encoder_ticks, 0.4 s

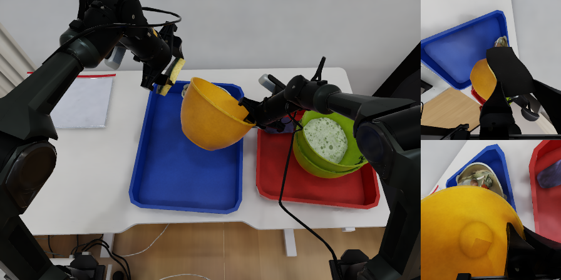R joints 17 121 -74 40 34 9, 412 -99 161, 21 41 -89, -34 -82 -46, 8. L joints -23 110 -105 -6 64 -86, 439 98 357, 30 -28 -91, 85 -37 39, 55. Camera 7 17 849, 45 -1 -89, -1 -100 0
2240,3424,1205,2504,2433,2150,8,1788,3296,858,1979,2775,1066,55

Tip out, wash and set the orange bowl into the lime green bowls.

2286,3291,1418,2286,2112,2082,0,1658,3322,772,1991,2828,929,18
